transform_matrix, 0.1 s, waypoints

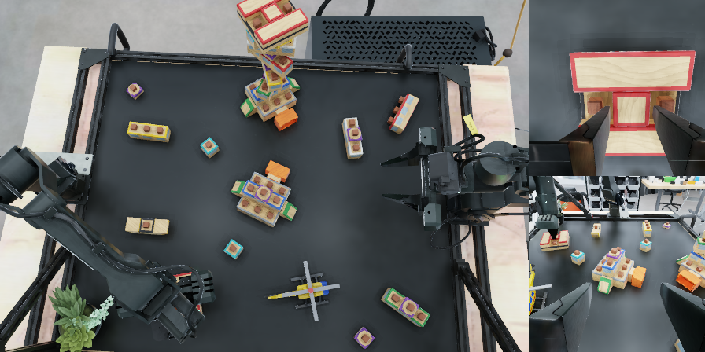R 2 -235 201, 1 94 -33, 100 -1 0, 57. L -233 181 43, -8 -2 -100, -23 97 0, 36. Camera -223 -13 959, 28 2 -96, 5 -100 0
right matrix: 0.001 1.000 0.007 0.002 0.330 -0.007 0.944 -0.235 0.944 0.001 -0.330 0.201; gripper: 0.057
left matrix: -0.970 -0.228 -0.083 -0.233 -0.227 0.974 -0.020 0.181 0.086 0.000 -0.996 0.043; gripper: 0.036

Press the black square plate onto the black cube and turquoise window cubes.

right matrix: 0.005 1.000 0.009 0.002 0.334 -0.010 0.943 -0.235 0.943 -0.001 -0.334 0.201
left matrix: -0.968 -0.237 -0.086 -0.233 -0.235 0.972 -0.028 0.181 0.091 -0.007 -0.996 0.039; gripper: 0.035
